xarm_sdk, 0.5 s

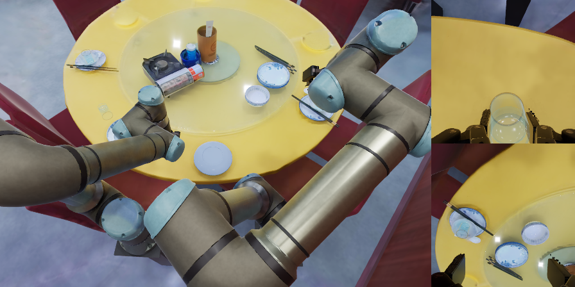R 371 -318 437, 48 -2 -88, 2 100 -1, 87. L 349 203 63, 0 0 -100, -3 100 0, 41. Camera -181 -21 979, 52 2 -86, 5 -100 1
right.set_servo_cartesian([371.5, -317.9, 437.4, -179.0, 28.4, 179.6])
right.set_gripper_position(847)
left.set_servo_cartesian([349.1, 203.0, 63.3, -179.8, -0.1, -178.1])
left.set_gripper_position(396)

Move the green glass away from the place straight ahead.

left.set_servo_cartesian([349.2, 203.2, 63.4, -179.7, 0.0, -178.1])
left.set_gripper_position(744)
